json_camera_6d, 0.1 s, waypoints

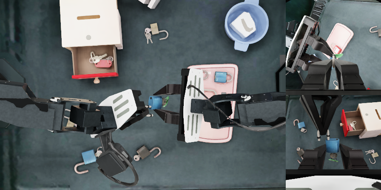R 35 16 682, -71 -6 71, 6 -100 -2, 29. L 3 38 651, 72 3 69, -64 42 65, 2. Camera 869, 0 2 -100
{"right": {"position": [0.035, 0.016, 0.682], "rotation": [-0.706, -0.025, -0.708, 0.059, -0.998, -0.024], "gripper": 0.029}, "left": {"position": [0.003, 0.038, 0.651], "rotation": [0.275, 0.905, -0.324, -0.635, 0.424, 0.646], "gripper": 0.002}}

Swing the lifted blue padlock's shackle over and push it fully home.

{"right": {"position": [0.036, 0.016, 0.683], "rotation": [-0.705, -0.026, -0.709, 0.057, -0.998, -0.020], "gripper": 0.000}, "left": {"position": [0.006, 0.031, 0.649], "rotation": [0.576, 0.551, -0.604, -0.394, 0.835, 0.385], "gripper": 0.000}}
